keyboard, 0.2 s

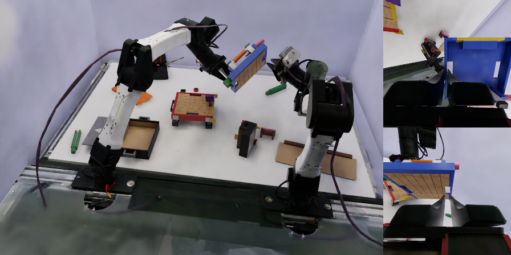R 275 581 1060, -64 -23 73, 70 -56 44, 14. L 136 652 1049, 63 77 -8, 72 -55 43, 6. Camera 863, 0 63 77, 100 0 0

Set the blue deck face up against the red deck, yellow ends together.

R> x1 L> x6
